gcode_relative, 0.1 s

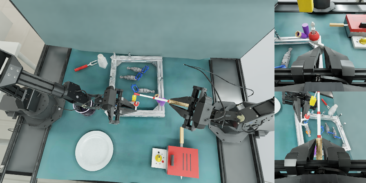R 7 -145 248, 35 81 -47, 90 -16 40, 14. L -3 5 138, -1 -94 -34, -100 0 1, 6. Camera -175 -21 802, 36 2 -93, 7 -100 1

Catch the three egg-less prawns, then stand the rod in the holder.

T1 G91 G1 X0.2 Y0.2 Z-1.9 A0.0 B-0.2 C0.3 S0.0
T2 G91 G1 X-1.0 Y-0.2 Z0.0 A0.0 B0.0 C0.0 S0.0
